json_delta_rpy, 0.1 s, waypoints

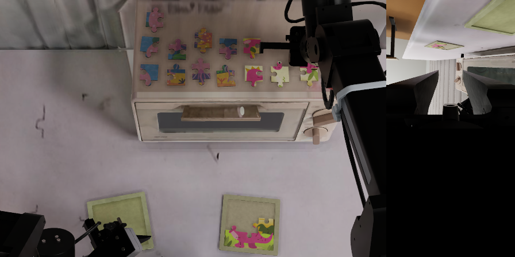R 532 -204 242, 52 -4 -85, 7 100 -1, 6. L 245 68 85, 40 -81 -44, 89 46 -3, 39. Camera 7 3 1112, 41 -1 -91, -3 -100 0

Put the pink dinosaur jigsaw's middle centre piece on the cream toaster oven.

{"right": {"position": {"x": 41.7, "y": -1.4, "z": -7.6}, "rotation": {"roll": 0.3, "pitch": 0.9, "yaw": 0.1}, "grip": 0.00}, "left": {"position": {"x": 2.5, "y": -4.9, "z": 10.2}, "rotation": {"roll": -1.1, "pitch": -2.9, "yaw": -1.5}, "grip": 0.48}}
